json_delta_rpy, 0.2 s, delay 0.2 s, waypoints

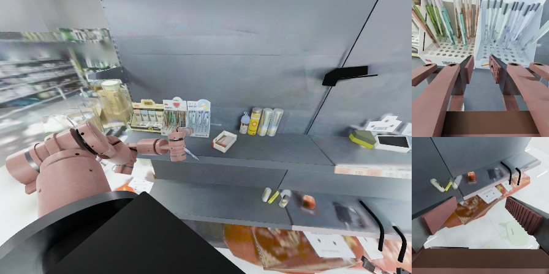R 566 -443 -216, 72 3 -69, 1 -100 -3, 81. L 565 533 73, 71 52 -49, 60 -80 2, 28. Base. Head 34 34. Camera 48 29 529, 67 47 -58, 57 -82 0

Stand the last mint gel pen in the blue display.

{"right": {"position": {"x": 0.6, "y": 0.1, "z": 0.9}, "rotation": {"roll": -0.1, "pitch": 0.0, "yaw": 0.0}}, "left": {"position": {"x": -45.2, "y": -5.4, "z": -5.4}, "rotation": {"roll": -14.8, "pitch": 18.8, "yaw": 2.3}, "grip": 0.49}, "head": {"pan": -0.1, "tilt": 0.0}}
